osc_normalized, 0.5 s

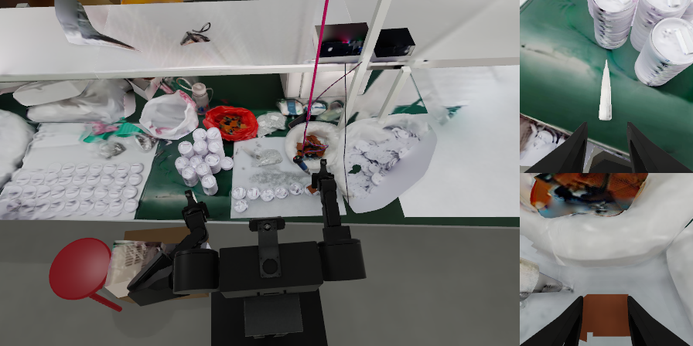R 505 -298 20, 67 -3 -74, -5 -100 -1, 40. L 366 282 92, 65 17 -74, 26 -97 1, 37. Camera -182 32 1351, 48 -3 -88, -8 -100 -1

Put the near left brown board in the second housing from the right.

[-0.123, 0.150, 0.159, -0.003, 0.012, 0.059, 0.27, 0.000, 0.000, 0.000, 0.000, 0.000, 0.000, 0.24]
